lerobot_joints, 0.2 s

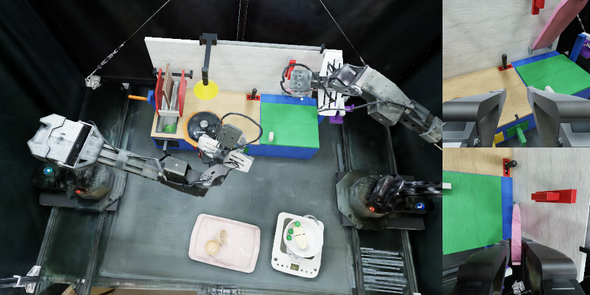R joints -32 -19 8 -18 73 -33, 237 -207 331, 49 20 -85, 86 -1 50, 10. L joints -10 11 6 70 70 -100, 110 -7 261, 84 -37 -40, -41 -91 -1, 23. Camera -230 26 990, 38 1 -93, 6 -100 1
{"right_j1.pos": -32.0, "right_j2.pos": -18.9, "right_j3.pos": 8.4, "right_j4.pos": -17.9, "right_j5.pos": 73.4, "right_j6.pos": -32.7, "right_grip.pos": 16, "left_j1.pos": -10.0, "left_j2.pos": 11.4, "left_j3.pos": 5.8, "left_j4.pos": 69.9, "left_j5.pos": 70.4, "left_j6.pos": -100.4, "left_grip.pos": 38}

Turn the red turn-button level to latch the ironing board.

{"right_j1.pos": -46.4, "right_j2.pos": -7.2, "right_j3.pos": -10.0, "right_j4.pos": -1.7, "right_j5.pos": 85.5, "right_j6.pos": -45.9, "right_grip.pos": 0, "left_j1.pos": -3.9, "left_j2.pos": 20.3, "left_j3.pos": -5.5, "left_j4.pos": 82.1, "left_j5.pos": 68.9, "left_j6.pos": -101.2, "left_grip.pos": 40}
